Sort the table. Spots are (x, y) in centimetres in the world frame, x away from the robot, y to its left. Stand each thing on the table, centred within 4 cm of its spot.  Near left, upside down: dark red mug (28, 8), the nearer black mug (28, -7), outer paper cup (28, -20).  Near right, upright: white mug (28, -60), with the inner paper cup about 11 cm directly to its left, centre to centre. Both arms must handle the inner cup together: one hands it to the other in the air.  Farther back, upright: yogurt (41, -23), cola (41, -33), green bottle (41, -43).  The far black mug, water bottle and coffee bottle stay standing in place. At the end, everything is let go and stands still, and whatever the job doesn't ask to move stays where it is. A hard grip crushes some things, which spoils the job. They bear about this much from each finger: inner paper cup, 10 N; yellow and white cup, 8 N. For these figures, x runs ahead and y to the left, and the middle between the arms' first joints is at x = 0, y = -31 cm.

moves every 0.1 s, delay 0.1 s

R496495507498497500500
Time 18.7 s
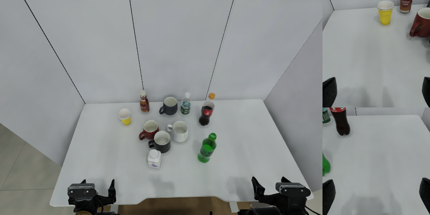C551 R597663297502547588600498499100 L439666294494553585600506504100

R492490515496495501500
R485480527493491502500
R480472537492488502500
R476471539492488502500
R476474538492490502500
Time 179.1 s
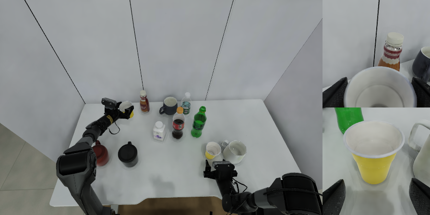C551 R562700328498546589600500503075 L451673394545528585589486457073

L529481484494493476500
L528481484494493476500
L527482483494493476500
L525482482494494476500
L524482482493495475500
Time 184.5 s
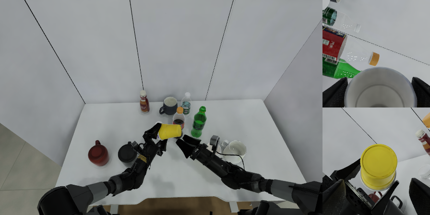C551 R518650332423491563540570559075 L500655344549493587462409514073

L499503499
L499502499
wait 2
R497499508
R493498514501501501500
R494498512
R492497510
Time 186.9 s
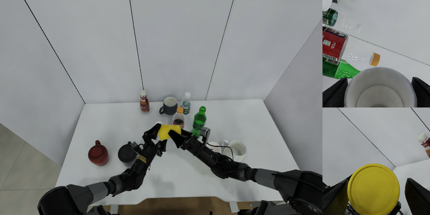C551 R511649341423490563540569560060 L500656344549493587462408514073

R500501500
hold
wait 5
L500499500500500499521
L500499500500500499521
L500499500500500500512
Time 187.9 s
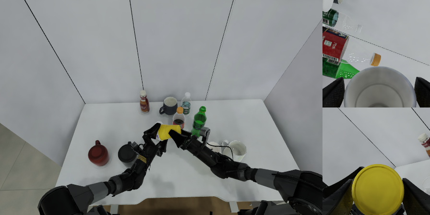C551 R511649341423490563540569560054 L500656344549493587462409514087

hold
hold
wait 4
L496501492
L491502483
L484505473
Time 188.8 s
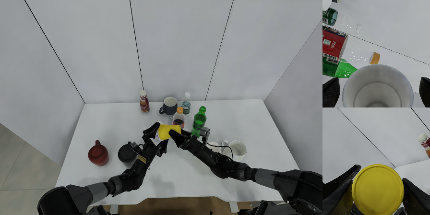C551 R511649341423490564541569560054 L499655342550493586462408514093

L478506467499499502500
L479505473
L480506478501500509500
L481509481501501516500
R507501494 L484512484502503522500
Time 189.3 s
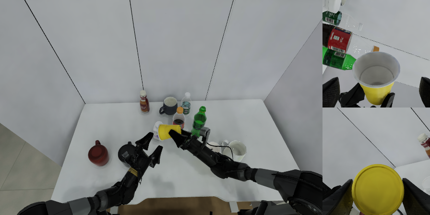C551 R511649341423490564541569560054 L492656331551494586467406512093

R514502488 L487514488501504525500
R515507483500499495500 L489514491501504526500
R513509482500497491500 L490513491502505526500
R501514488500496484500 L491512492503505526500
R490519492499494479500 L491509492503505525500
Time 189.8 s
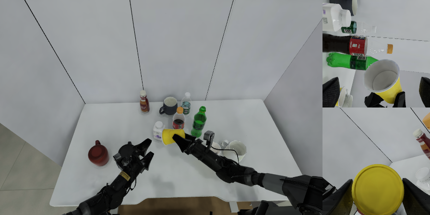C551 R514652336422496563544567559054 L487660326555509583500401511093

R483521498499494476500 L491507492503505525500
R479518500500494475500 L490506493503505525500
R476519501500494475500 L489506493503505525500
R475522501499493474500 L488506493502505524500
R476523502499493475500 L487505492502506525500
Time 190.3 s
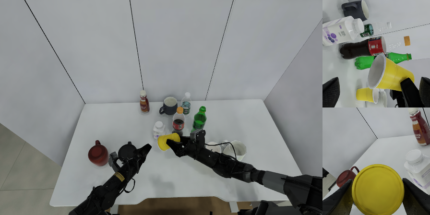C551 R508660336421523557560551562054 L482663323555525580534406506093

R477523502499493475500 L486505491502506525500
R477523501499494474500 L485504490502506525500
R478523501499494474500 L484503490503506525500
R479524500499494474500 L483503491503505524500
R479524500500494474500 L482503491502505524500
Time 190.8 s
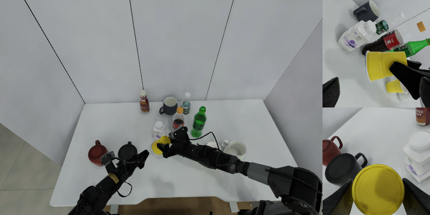C551 R498670337430551549568530566054 L476664318551540576564423498093

R480526500500495474500 L481502491502505524500
R481527500500495475500 L480502490502506524500
R483533500501496478500 L479501490502506524500
R485538499501497480500 L479501489502506524500
R491526499501498487500 L485500493501504516500
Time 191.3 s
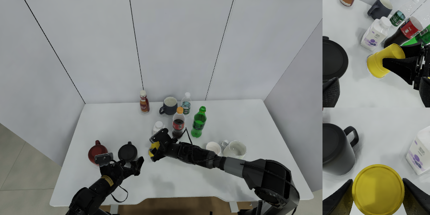C551 R490682337448573545569506572054 L468665314541553574585449489093

R496524500501500494500 L484500493501504517500
R498522501 L483499493501504517500
R498518501 L486498493500504514500
R498517499 L484498493500504515500
R498513499 L484498493501504515500
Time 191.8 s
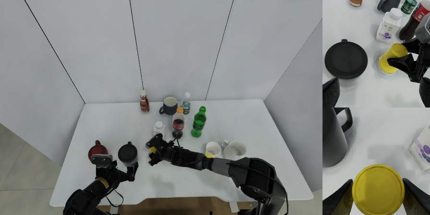C551 R488693337454576545569499572054 L462666311532561572594471483093

R498511499 L486498493501504513500
R498509498 L487499494500503511500
R499508498 L489498495500502510500
R499507498 L490498495500502509500
R499507498 L491498496500502507500
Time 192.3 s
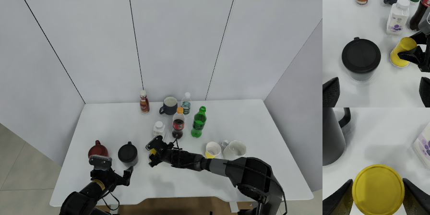C551 R488697337454576545569499572054 L456666309525566571597488478093

R499505498 L492498496500501507500
R499504498 L492497496500502507500
R500504498 L493497496501501506500
R500504498 L495497497500501504500
R500504498 L498498498
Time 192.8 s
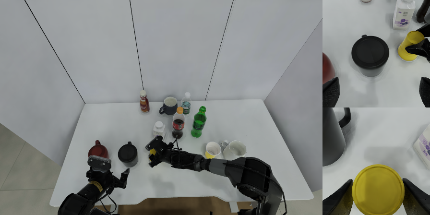C551 R488697337453576546569499572054 L453665307520567571597498475093

R500504498 L499498499
R500504498 L500498500
R500504498 L500498500
R500504498 L500498500
R500504498 L500498500
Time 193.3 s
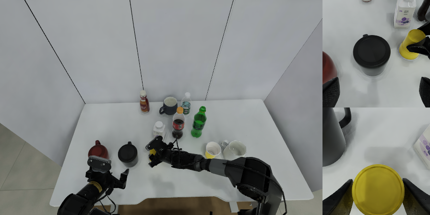C551 R488697337453575546569499572054 L453665307519568571597499475093

R500504498 L500498500
R500503498 L501498500
R501503498
R500504498
R500504498
R501503498
R500503498
